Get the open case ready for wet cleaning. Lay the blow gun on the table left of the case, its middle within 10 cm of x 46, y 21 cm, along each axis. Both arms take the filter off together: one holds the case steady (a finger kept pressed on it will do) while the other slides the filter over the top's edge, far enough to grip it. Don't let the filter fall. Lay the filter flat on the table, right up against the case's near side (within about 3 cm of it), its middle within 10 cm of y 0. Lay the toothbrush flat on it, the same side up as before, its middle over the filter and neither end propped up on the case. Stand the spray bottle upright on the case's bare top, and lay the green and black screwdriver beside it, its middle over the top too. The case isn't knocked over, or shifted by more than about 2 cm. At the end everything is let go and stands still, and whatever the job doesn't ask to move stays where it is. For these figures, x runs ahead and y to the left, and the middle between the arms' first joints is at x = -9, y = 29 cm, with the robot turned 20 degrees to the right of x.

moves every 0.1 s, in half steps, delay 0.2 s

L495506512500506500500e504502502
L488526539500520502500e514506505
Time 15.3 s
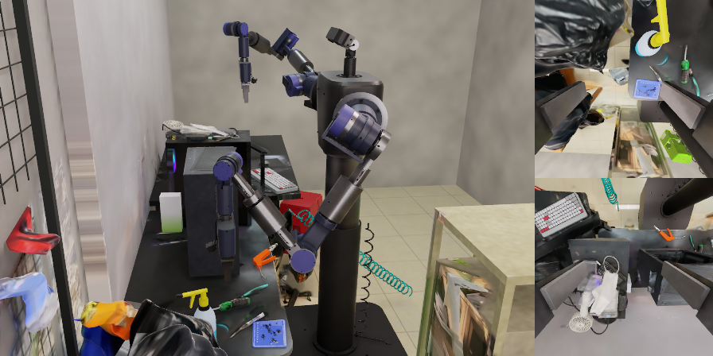C520 R476621828503600498510498401090e516573898 L471699569500600498488502599089e527686571

L481550585502536504500e527514513
L482572631504552504500e536518518
L498590671508562503500e544520525
L529600704514568501500e551520529
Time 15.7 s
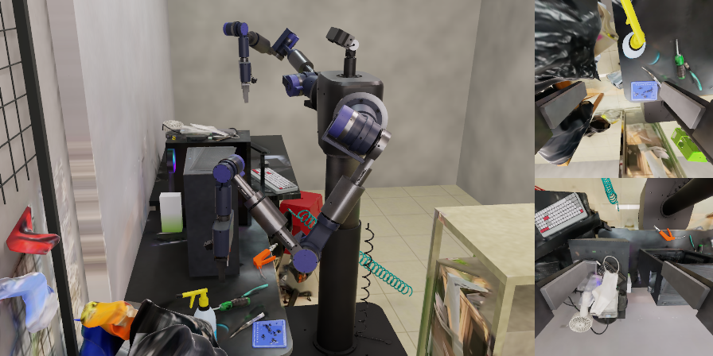C520 R476621828503600498510498401090e516573898 L466708588497600500515501599089e531688574

L563602726520570500500e557520530
L597594729524566498500e557518532
L621580712526558497500e555516530
L624560682525548495500e547512527
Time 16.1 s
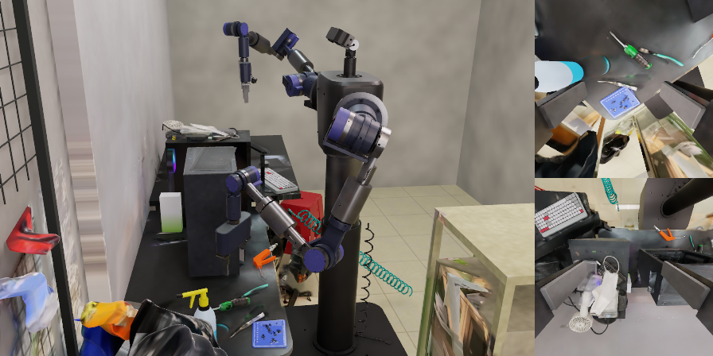C520 R476621828503600498510498401090e516573898 L478729636499599516562488577089e541692581

L607542636519536494500e536508522
L568522577512520497500e523504512
L526508523504506498500e512502501
L504504498
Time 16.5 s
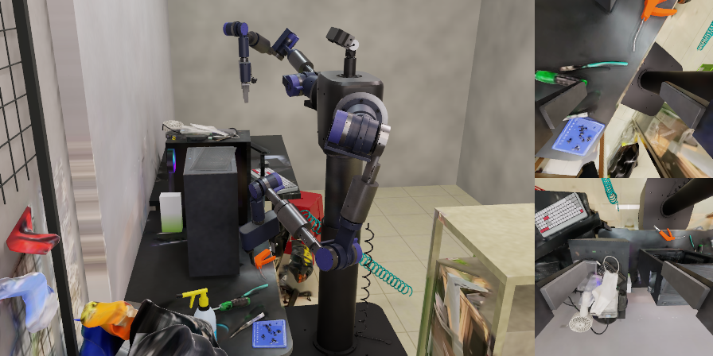C520 R476621828503600498510498401090e516573898 L500738668510595530580475554089e548694586

L500502496
L500502496
L498502496
hold
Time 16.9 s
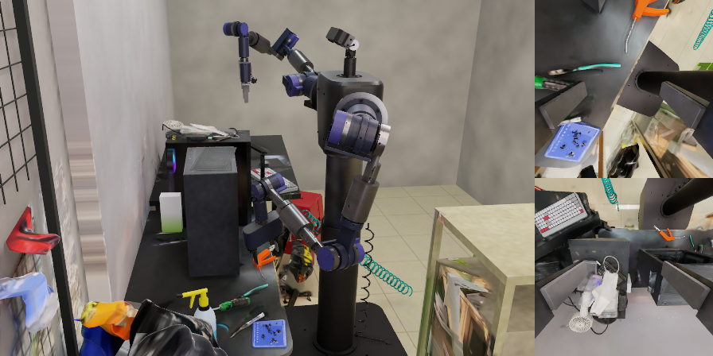C520 R476621828503600498510498401090e516573898 L500738668510595530580475554089e548694587

hold
L502502516502506502500e496500504
L504506563508520505500e474496517
L510512616515540508500e448490537
L518514657519554510500e428482555
L524520675521562514500e412472569
L526526676520566518500e406460577
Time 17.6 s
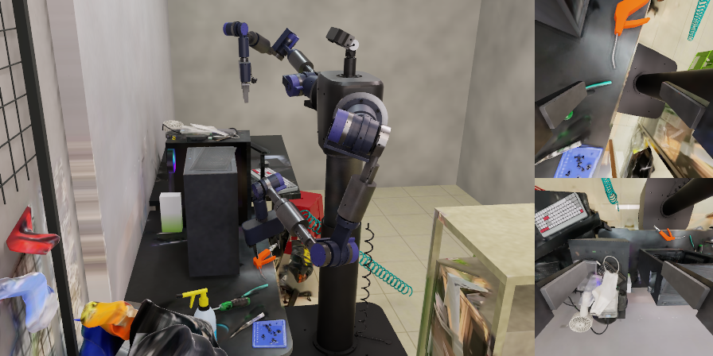C520 R476621828503600498510498401090e516573898 L504742695515592537595477520089e537690596

L522536659516564522500e405450583
L508544636513560526500e411442583
L487546607509552527500e422438578
L463544581507542527500e434438572
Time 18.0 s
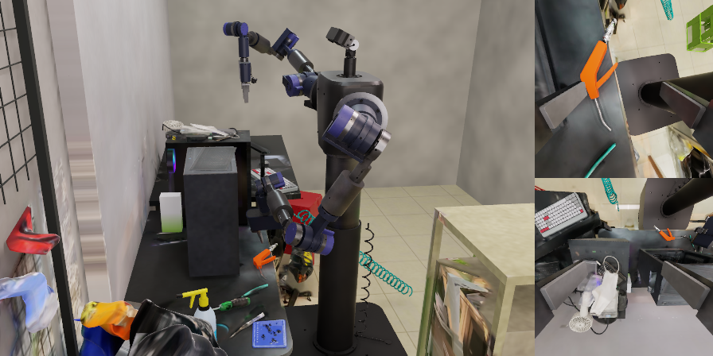C520 R476621828503600498510498401090e516573898 L508750725518590539597491475089e521682610

L448536557505532527500e448444557
L450526537504522523500e463456542
L466514521501512512500e479472526
L485504507500504504500e493490511
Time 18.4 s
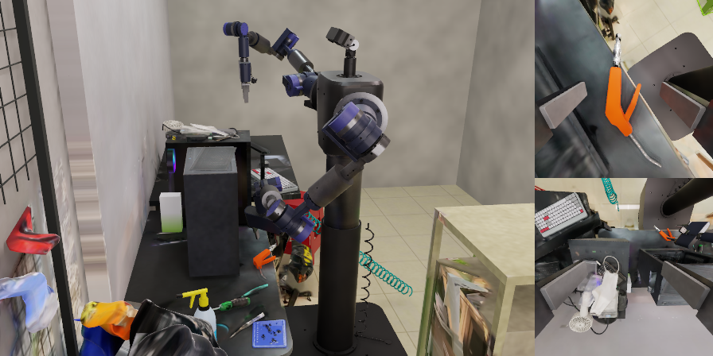C520 R476621828503600498510498401090e516573898 L499758738511591539587511451089e510671622

L496498502
hold
hold
hold
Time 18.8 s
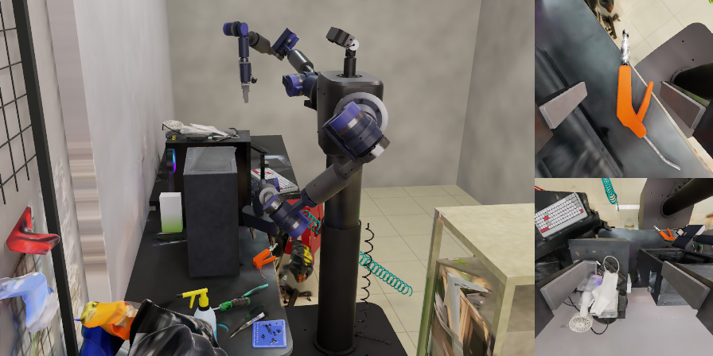C520 R476621828503600498510498401090e516573898 L497758739510592539586512450089e508669625

L503512506500500500468
L505522511500500500468
L507522513500500500486
L507524513
L507524513
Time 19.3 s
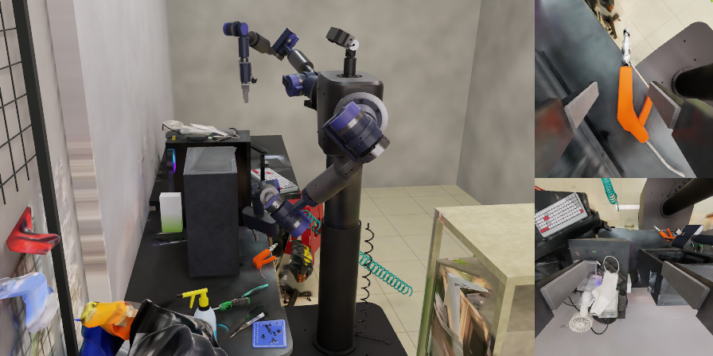C520 R476621828503600498510498401090e516573898 L497762740510592539586512450059e509669627

L505518511e497490514
L505518511500500500490e496488516
L501522510500502502490
L505524513
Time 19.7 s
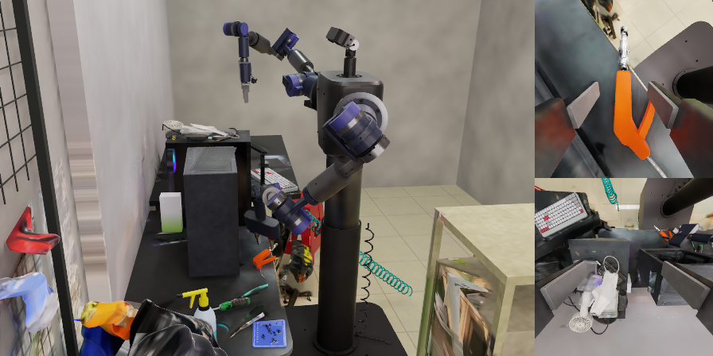C520 R476621828503600498510498401090e516573898 L499767743510592539586512450051e512668631

L507524513
L507524513
L505518509
L503512506e499490512
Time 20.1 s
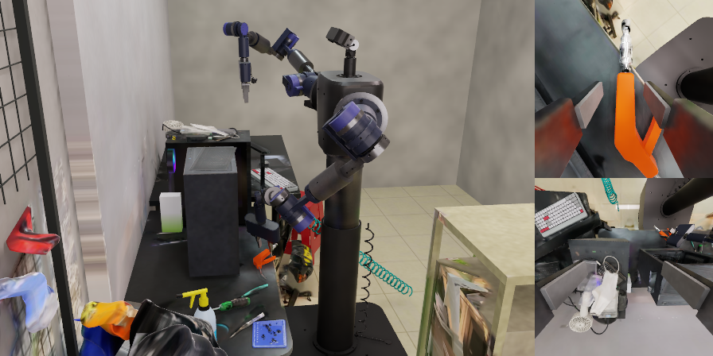C520 R476621828503600498510498401090e516573898 L499772745509592539585513449049e514667636

L501510506e495488512
L498506504
L500504502
L500502500500500500460
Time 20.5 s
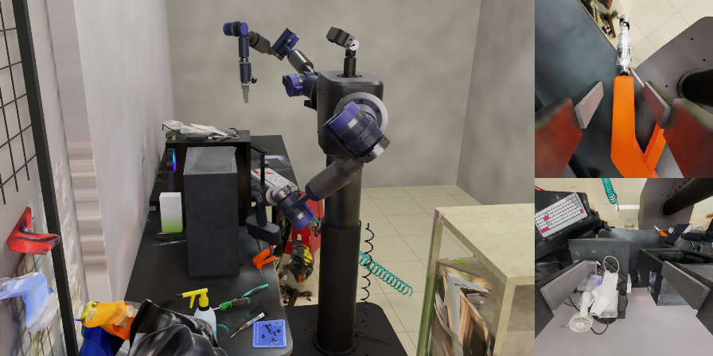C520 R476621828503600498510498401090e516573898 L500774746510592539585513449049e515666639

L502500500500500500460
L502500502500500500470
L500500502500500500473
L500500500500500500473
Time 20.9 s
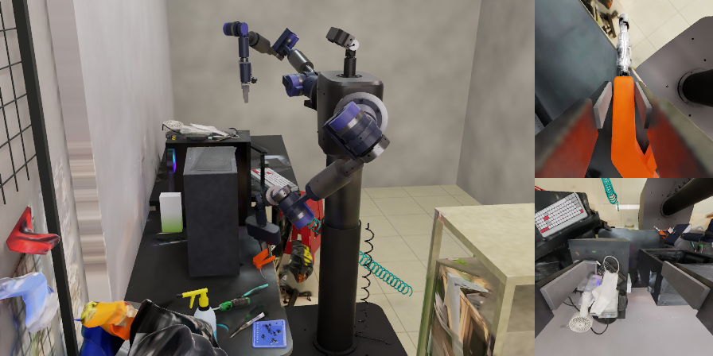C520 R476621828503600498510498401090e516573898 L500774746510592539585513449027e515666639

L500500500500500500473
L504480500
L506462501
L508440499
L512424499e449476467
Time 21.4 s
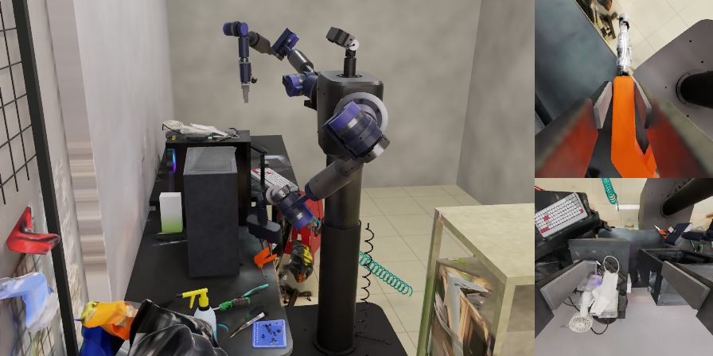C520 R476621828503600498510498401090e516573898 L502770747510591539585512449027e512665637

L504456500e466482482
L494492497
hold
hold
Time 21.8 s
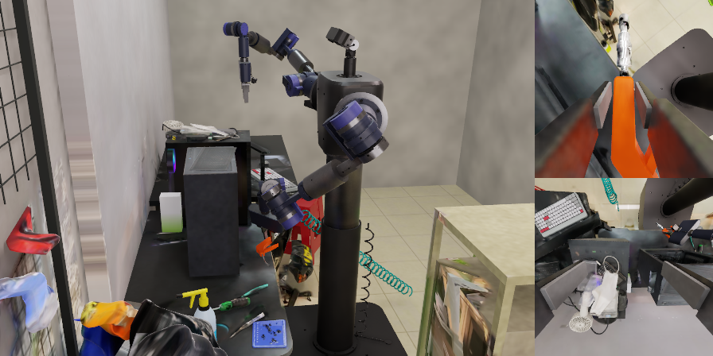C520 R476621828503600498510498401090e516573898 L503760748510591539585513449027e507663633

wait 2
L505502488500496498490e501510486
L515510453497486492490e507534452
L517518409491474485490e521560414
L505518370488460483490e536576381
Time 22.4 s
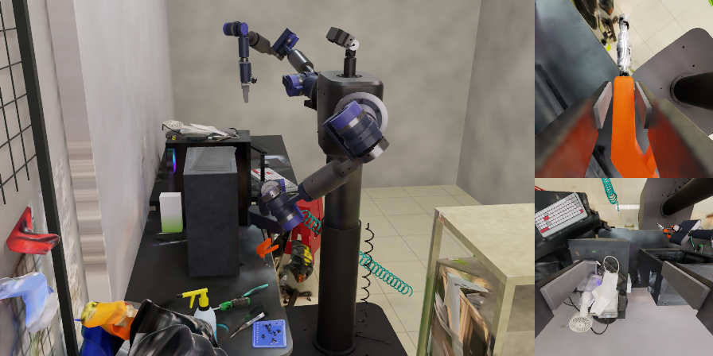C520 R476621828503600498510498401090e516573898 L504761743510592539588510453027e508667626

L481512335485446486490e555580355
L454506304483438494490e573572343
L436498284482434502490e581556343
L431490288483436508490e581538360
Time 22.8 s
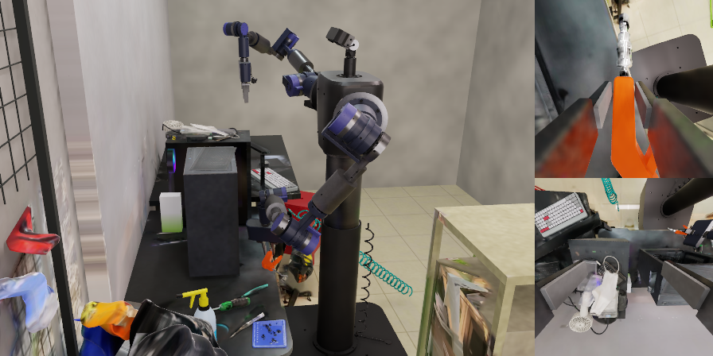C520 R476621828503600498510498401090e516573898 L500763709505595532599498490027e518681600

L443486317485448509490e568520390
L466488382489468507490e543508436
L489496455496488504490e517502476
L499500494
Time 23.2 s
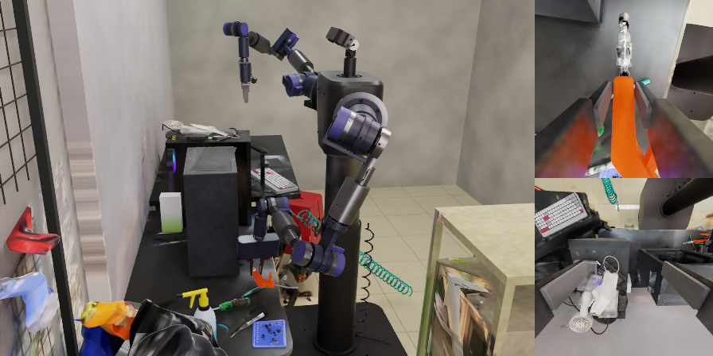C520 R476621828503600498510498401090e516573898 L487761671489597520596505528027e530687577

hold
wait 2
L490502501e496500502
L457504504502492502490e491498513
L417508507501482506490e483498524
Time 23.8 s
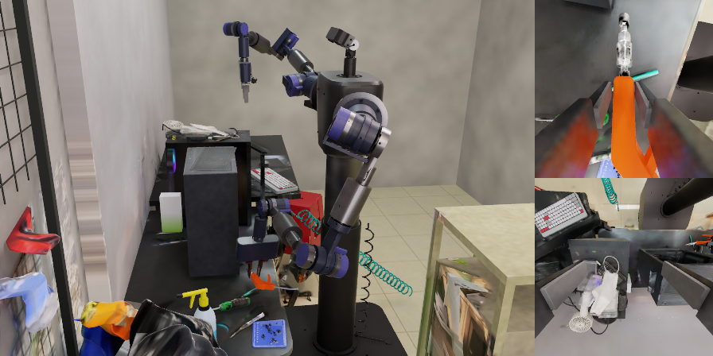C520 R476621828503600498510498401090e516573898 L486761671489597520595505530027e531687577

L383508508503474510490e474496538
L361508506505470513490e469492543
L347508502505468513490e465490551
L345506498505466511490e462486558
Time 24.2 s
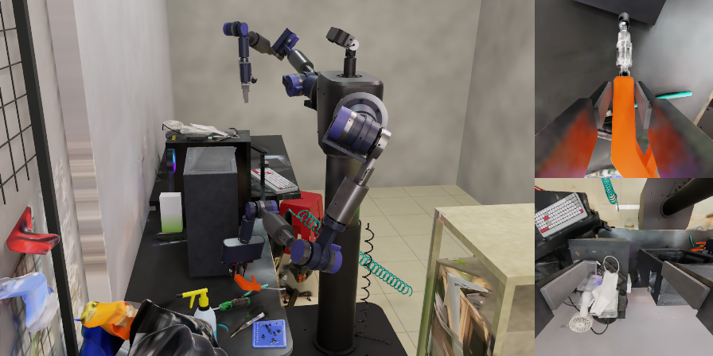C520 R476621828503600498510498401090e516573898 L464763672479596519588510546027e526686583

L352506493505466511490e462484560
L364508490507466509490e464480561
L382508492507470507490e466480559
L402510492506474505490e470478557
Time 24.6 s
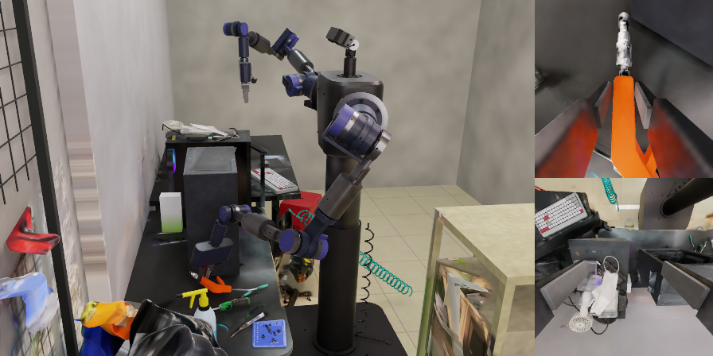C520 R476621828503600498510498401090e516573898 L431765670467593516572514568027e519683595

L424510494506476503490e473478551
L446510496504482502490e480482540
L464508500502488502490e485486531
L482504502502494500490e492492517
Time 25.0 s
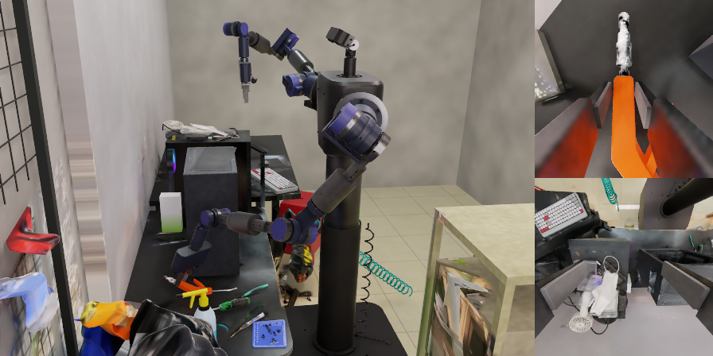C520 R476621828503600498510498401090e516573898 L414768668462592513558513580027e514679605

L494500501e497496506
hold
hold
hold
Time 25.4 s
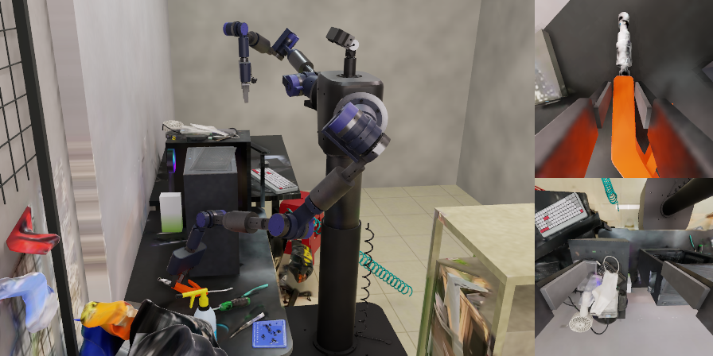C520 R476621828503600498510498401090e516573898 L412769668462591513556512582027e512677609

hold
L498512500
L498524500
L500518500
L500510502
L500508500
L500506500
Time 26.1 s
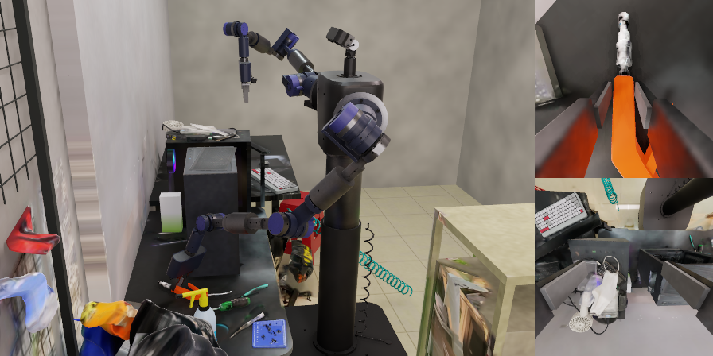C520 R476621828503600498510498401090e516573898 L412772668461591513556512582027e512677610

L500506500e489494493
L500502500500500500517e491494491
L498500498500500500517
L500500500500500500510
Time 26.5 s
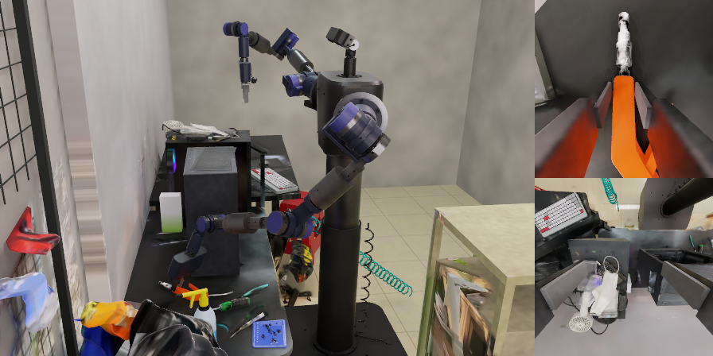C520 R476621828503600498510498401090e516573898 L412774668462592513556512582033e511676610

hold
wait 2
L513468495
L527436491
L534426485500500500460
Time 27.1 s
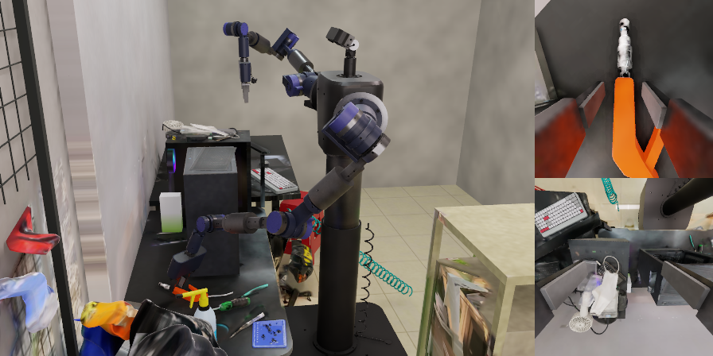C520 R476621828503600498510498401090e516573898 L413770669461591513556512582044e512677607

L536422486500500500460
L521458490500500500475
L504492496500500500495
hold
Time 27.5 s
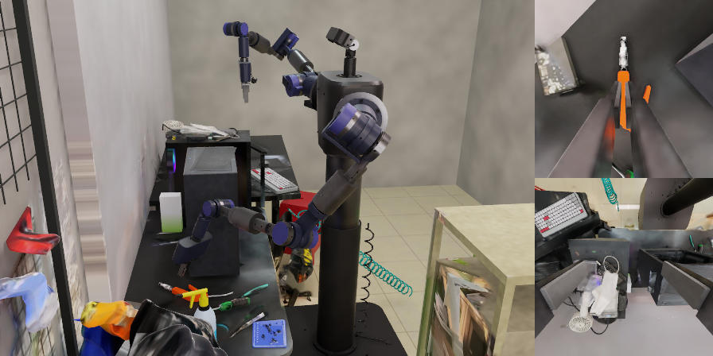C520 R476621828503600498510498401090e516573898 L419756667461591514556512582000e515681599

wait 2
R496500498500502498500e498492498
R487496489501508494500e493468487
R470494477501514490500e483438474
R453498465501520486500e470414457
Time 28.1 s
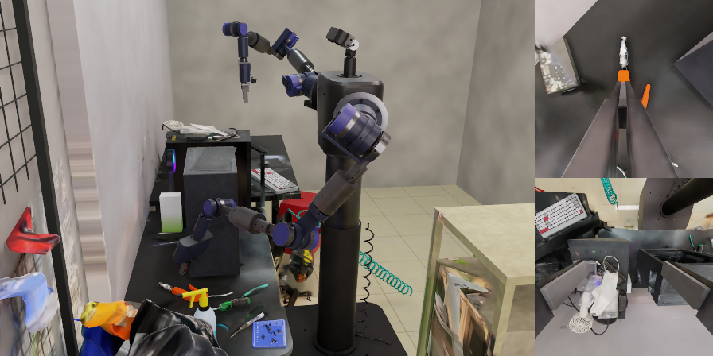C520 R475621826504600498507497400090e515569895 L419756667461591513556512582000e516681599

R437506451504526484500e452400437
R418518439506528484500e431398412
R401536427507528487500e413406390
R388556416509528491500e397424371
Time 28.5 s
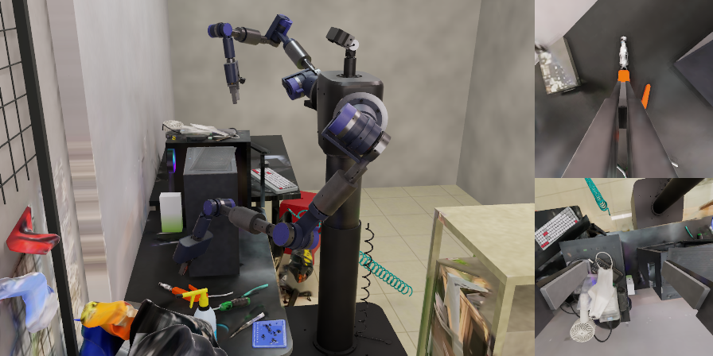C520 R461622816514599497488499401090e504552882 L419756667461591513556512582000e516681599

R387576408511526493500e388450358
R389594402511522495500e385476351
R402606401508518499500e394502354
R417608405508514501500e407520368
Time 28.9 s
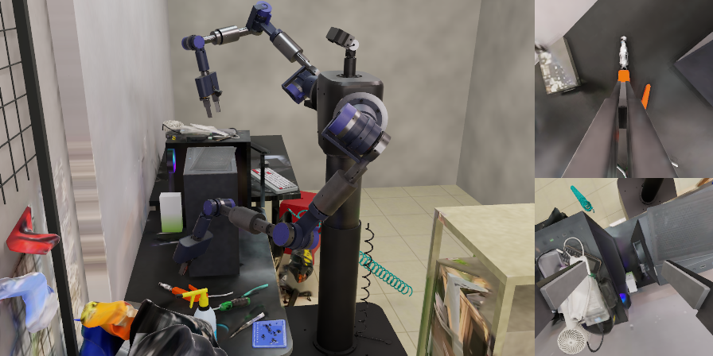C520 R436637796519598499469505405090e484540855 L419756667461591513556512582000e516681599

R438600417506508501500e425530388
R458580435504506502500e448530416
R478546464e473520451
R493518487e490508481
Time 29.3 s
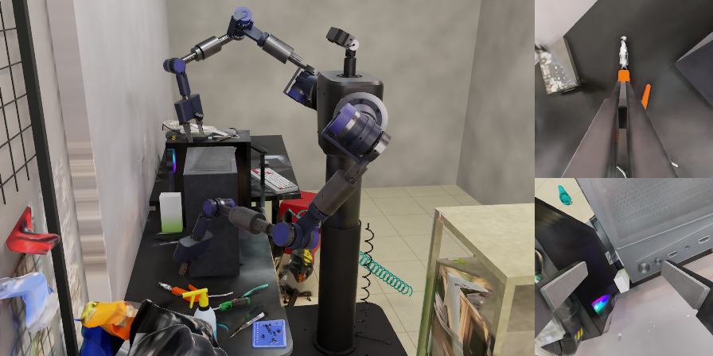C520 R422657778517598502461509408090e468543832 L419756667461591513556512582000e516681599

R500504498
hold
hold
hold
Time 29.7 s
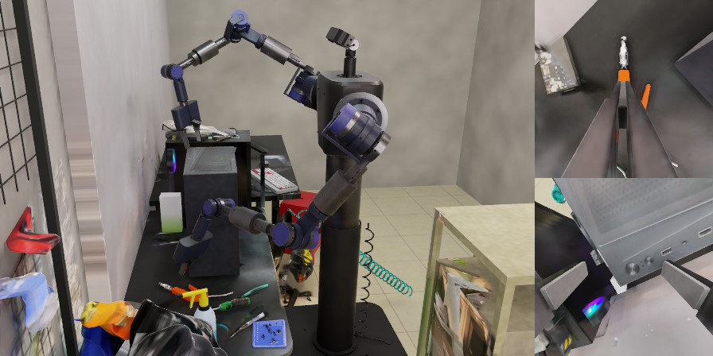C520 R421659776517599502460509409090e465545827 L419756667461591513556512582000e516681599

R500502500500500500460
R500504500500500500460
R500506500500500500460
R500506500500500500460
R500504500500500500471
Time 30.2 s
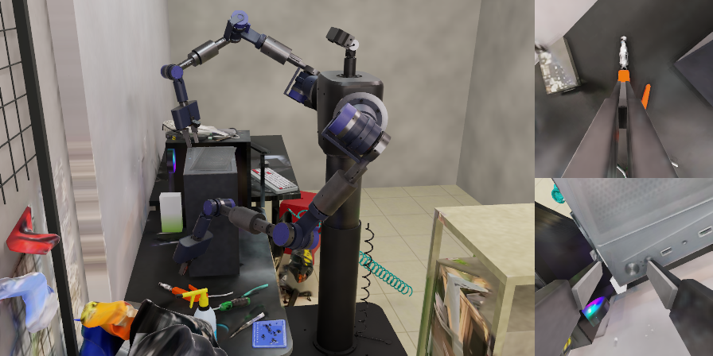C520 R420660776517599502460509409037e465545827 L419756667461591513556512582000e516681599

R500504500500500500488
R498506500
R500506500
R500504500500500500492
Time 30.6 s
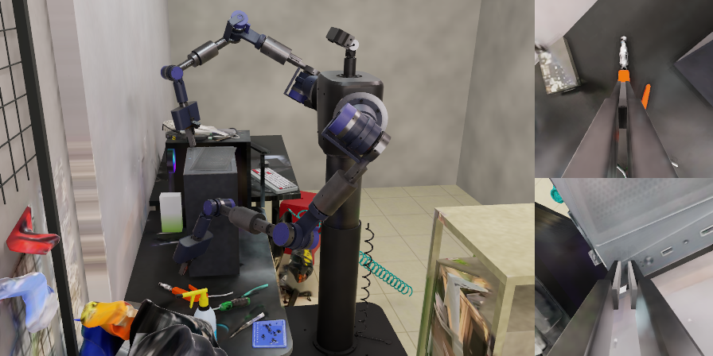C520 R420661776517598502460509409008e465546827 L419756667461591513556512582000e516681599

R500504500500500500492
R500504500
R500504500
R500504500 Le493496493
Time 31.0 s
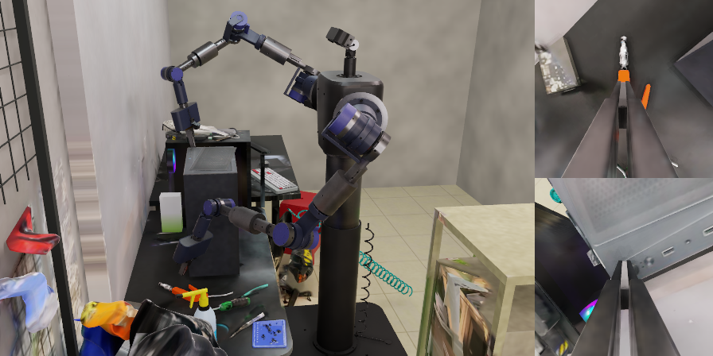C520 R420662776517599502460508409000e464546827 L419756667461591513556512582000e515681598

R500506500 Le491494493
R500506500
hold
R500502500
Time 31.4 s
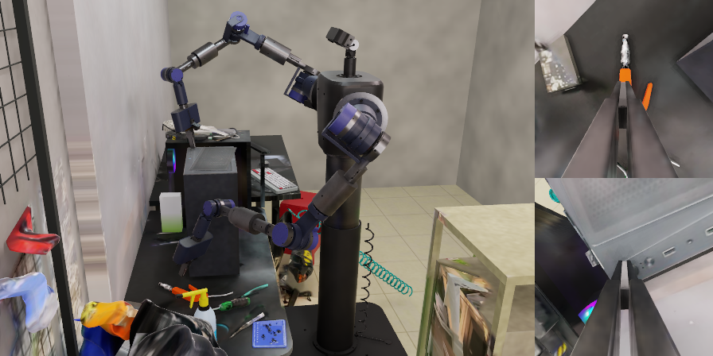C520 R420663776517598501460508409000e464546827 L419756666461591513556512582000e515681598

R500504500
R500506500
R500504500
hold
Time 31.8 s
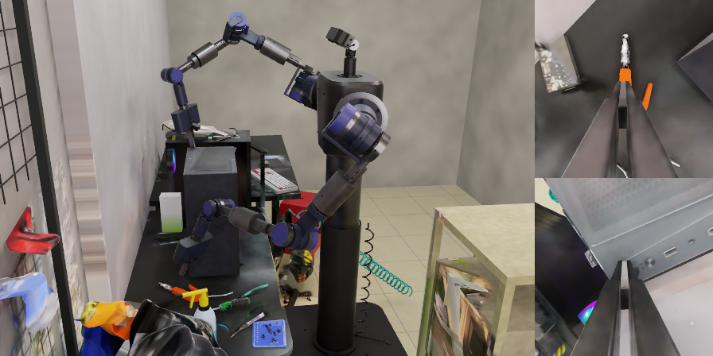C520 R420663776517599501460508409000e464547827 L419756666461591513556512582000e515681598

hold
R500498500
R500496500
hold
R500502500
R500504502
R500504502
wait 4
L487478509506494499500e490494501
L453414531525476495500e463474508
L417332560547460491500e430450513
L405258587564454485500e410428517
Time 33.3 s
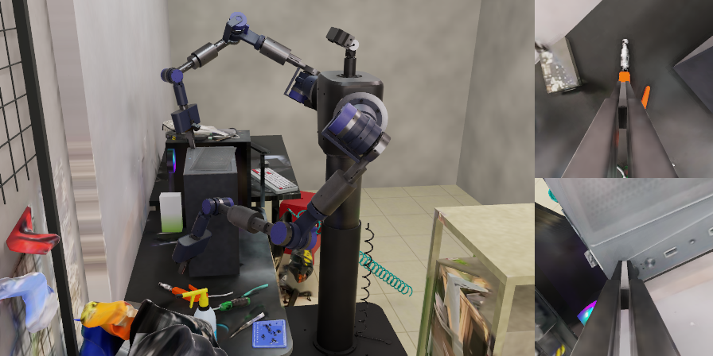C520 R420663776517598501460508409000e464547827 L415749668462591517548504587000e509676598

L413200600573456479500e401408524
L439174600575466478500e407400523
L473184588569480479500e422404520
L501242564552490481500e442420516
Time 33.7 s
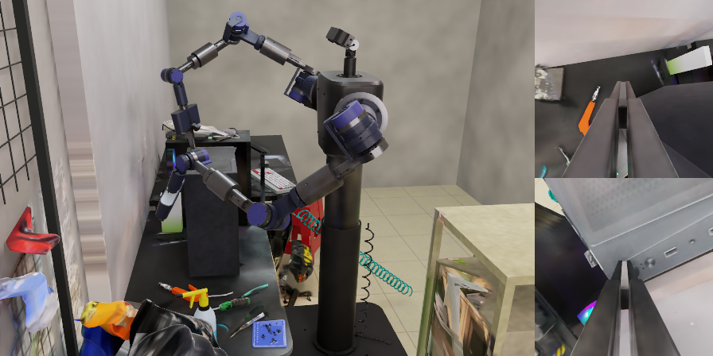C520 R420663776517598501460508409000e464547827 L397680691465576555512445583000e491659602

L508338537531496489500e467448511
L505440513510500497500e488480503
L500490502
hold
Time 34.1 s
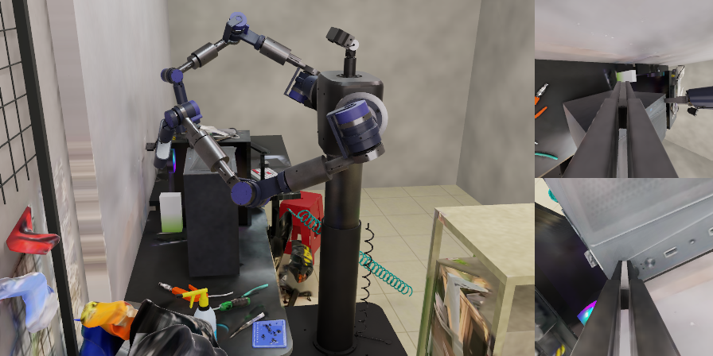C520 R420663776517598501460508409000e464547827 L398651698468566568505429570000e484649604

hold
hold
L555510556501510490500e504502521
L681530672501530470500e515500570
L782538732496544457500e526496603
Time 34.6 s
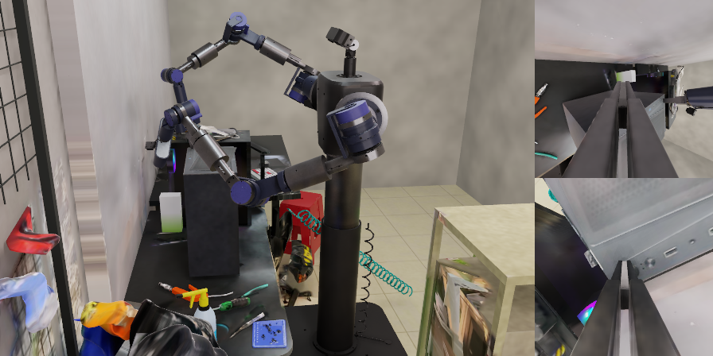C520 R420663776517598501460508409000e464547827 L409653709478567570504429570000e485648610

L677522633497528476500e515496564
L604510565497518488500e510498535
L561508534499510492500e506498521
L521502512
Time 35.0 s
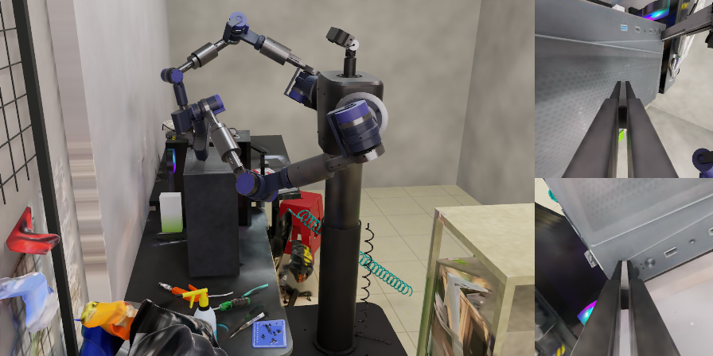C520 R420663776517598501460508409000e464547827 L443658734503571571505429571000e487648620

hold
hold
hold
hold
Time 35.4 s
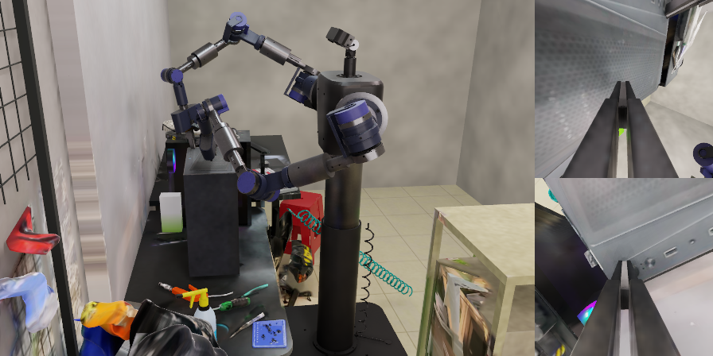C520 R420663776517598501460508409000e464547827 L447658736506571571506429570000e487647620

L498502498
L498504498
L500504498e483486474
L500504498e479482470
L496504496
L498504496
L500504498
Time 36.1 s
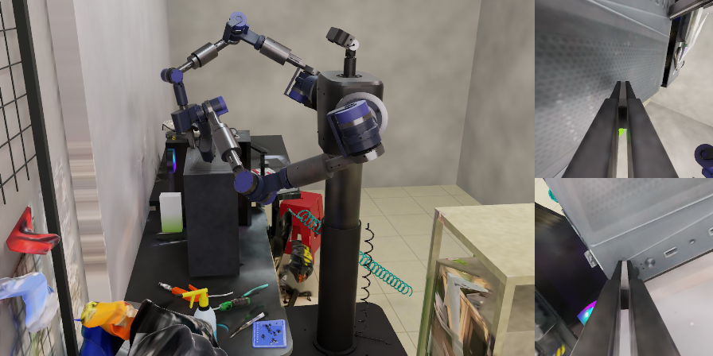C520 R420663776517598501460508409000e464547827 L446660736505571571505429571000e485646617

L500504498e488488483
L500504500e486484478
L498504498
hold
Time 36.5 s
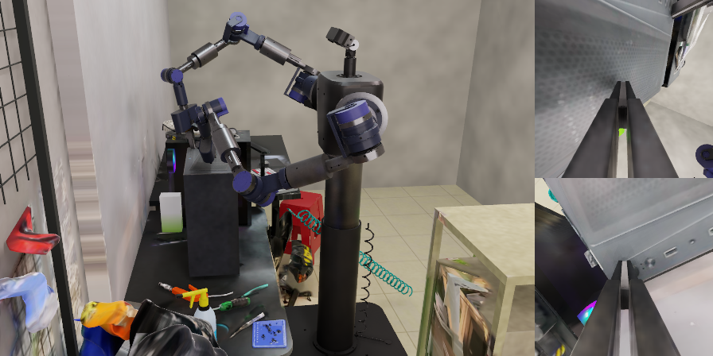C520 R420663776517598501460508409000e464547827 L446661735505571571506429570000e484645615

L500504500
L500504500
L500504500e491488487
Le488484485
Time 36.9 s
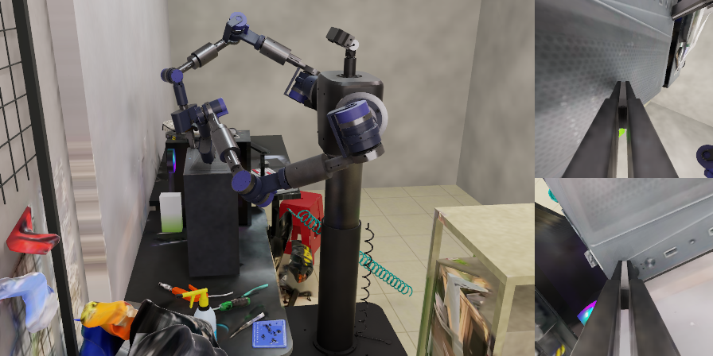C520 R420663776517598501460508409000e464547827 L446661735505571571505429570000e483644614

L498502498
L500504500
L500506500
hold
